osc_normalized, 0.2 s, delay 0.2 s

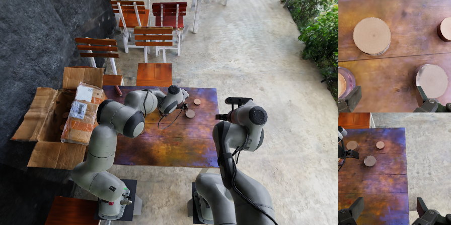R 350 -345 385, 46 -1 -89, 0 -100 1, 88. L 582 -92 64, 20 -13 -97, -6 -99 12, 88. Camera -149 -35 1277, 50 1 -86, 4 -100 1

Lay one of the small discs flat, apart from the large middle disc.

[0.000, 0.000, 0.000, 0.000, 0.000, 0.000, -1.00, 0.089, -0.154, -0.013, 0.017, -0.053, -0.132, -1.00]
